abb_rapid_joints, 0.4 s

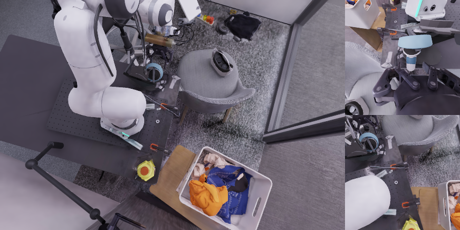R joints 100 23 -16 -133 1 117 -8, 53 339 184, 1 -61 -79, -100 0 -1, 75. Camera 266 -134 1094, -7 24 -97, 96 26 0
MoveAbsJ [100.2,22.7,-15.9,-132.9,1.4,116.6,-8.4], vmax, fine, tool0;
g_MoveTo 75.0;

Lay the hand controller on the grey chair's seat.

MoveAbsJ [99.8,24.9,-15.6,-134.9,1.9,120.4,-9.4], vmax, fine, tool0;
g_MoveTo 34.8;
